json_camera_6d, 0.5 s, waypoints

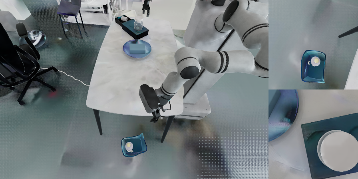R 103 -687 1072, -3 55 84, -48 -74 47, 64. L 78 119 581, -22 59 78, -33 -79 51, 64. Camera 700, 2 -55 -83
{"right": {"position": [0.103, -0.687, 1.072], "rotation": [-0.879, 0.383, -0.284, -0.476, -0.743, 0.470], "gripper": 0.064}, "left": {"position": [0.078, 0.119, 0.581], "rotation": [-0.919, 0.142, -0.368, -0.327, -0.794, 0.512], "gripper": 0.064}}

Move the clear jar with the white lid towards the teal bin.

{"right": {"position": [0.075, -0.663, 1.086], "rotation": [-0.879, 0.385, -0.282, -0.476, -0.743, 0.470], "gripper": 0.064}, "left": {"position": [0.078, 0.119, 0.581], "rotation": [-0.918, 0.143, -0.370, -0.329, -0.794, 0.512], "gripper": 0.064}}
